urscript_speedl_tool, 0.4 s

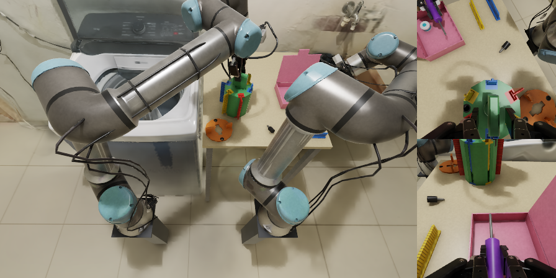R 437 667 653, -69 72 -3, -3 1 100, 23. L 127 543 614, 20 98 -8, -41 1 -91, 41. Camera 1611, 1 85 52, 100 -2 0

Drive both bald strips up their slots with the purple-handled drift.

speedl(in_tool([-0.034, 0.000, 0.041, 0.00, 0.00, 0.00]), a=5) # right
rq_move(254) # right
speedl(in_tool([-0.054, 0.108, -0.062, 0.48, 0.50, -0.90]), a=5) # left
rq_move(163) # left
